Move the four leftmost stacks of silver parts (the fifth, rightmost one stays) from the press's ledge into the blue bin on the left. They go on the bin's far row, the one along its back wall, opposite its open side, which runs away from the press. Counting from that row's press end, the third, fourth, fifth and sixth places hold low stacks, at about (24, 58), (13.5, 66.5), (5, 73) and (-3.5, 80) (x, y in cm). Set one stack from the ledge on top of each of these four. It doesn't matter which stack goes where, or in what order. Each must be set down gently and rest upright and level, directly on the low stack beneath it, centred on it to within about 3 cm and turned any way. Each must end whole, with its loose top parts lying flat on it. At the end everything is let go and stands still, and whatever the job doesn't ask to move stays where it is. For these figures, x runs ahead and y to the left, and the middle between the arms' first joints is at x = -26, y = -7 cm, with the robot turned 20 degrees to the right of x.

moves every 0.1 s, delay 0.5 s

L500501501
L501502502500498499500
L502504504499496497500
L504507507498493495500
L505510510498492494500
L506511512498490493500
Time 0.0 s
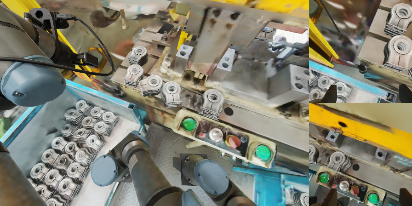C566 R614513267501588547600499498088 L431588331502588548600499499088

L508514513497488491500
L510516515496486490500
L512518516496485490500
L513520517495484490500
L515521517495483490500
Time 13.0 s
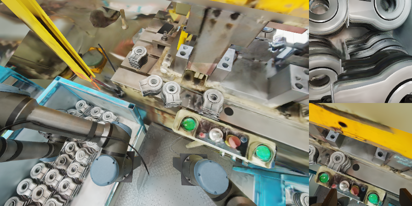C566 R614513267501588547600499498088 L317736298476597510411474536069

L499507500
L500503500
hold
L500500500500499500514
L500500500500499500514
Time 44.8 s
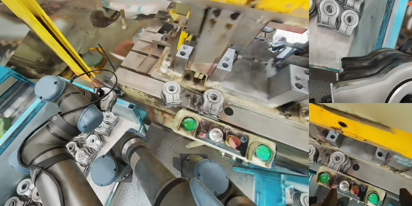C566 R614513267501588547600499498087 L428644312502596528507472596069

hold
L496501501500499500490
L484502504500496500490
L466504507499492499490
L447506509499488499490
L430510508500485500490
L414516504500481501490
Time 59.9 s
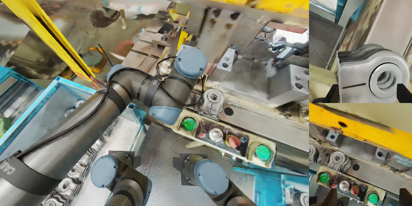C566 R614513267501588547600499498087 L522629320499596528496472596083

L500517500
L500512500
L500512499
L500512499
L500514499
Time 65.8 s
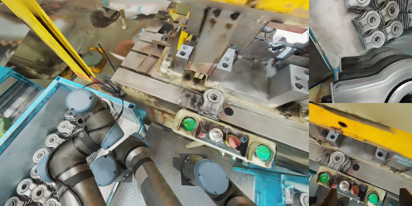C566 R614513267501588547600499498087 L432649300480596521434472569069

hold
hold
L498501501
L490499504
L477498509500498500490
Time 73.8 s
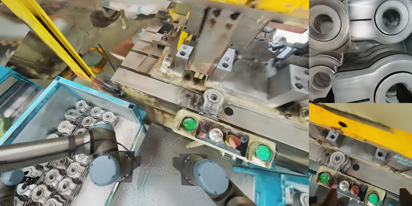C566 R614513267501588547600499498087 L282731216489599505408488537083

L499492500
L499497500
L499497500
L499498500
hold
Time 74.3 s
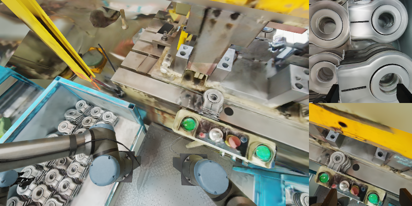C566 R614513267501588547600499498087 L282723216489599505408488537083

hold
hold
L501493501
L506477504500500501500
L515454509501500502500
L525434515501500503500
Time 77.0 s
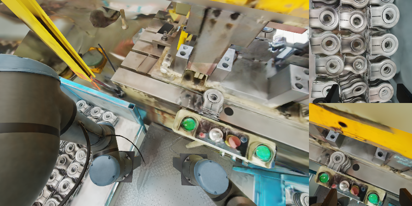C566 R614513267501588547600499498087 L328661239478597509410476536083

hold
hold
hold
hold
hold
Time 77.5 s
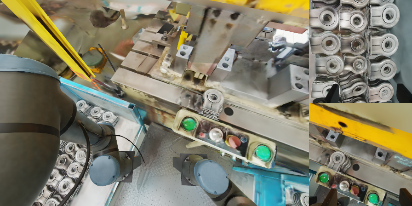C566 R614513267501588547600499498087 L328661239478597509410476536083

done
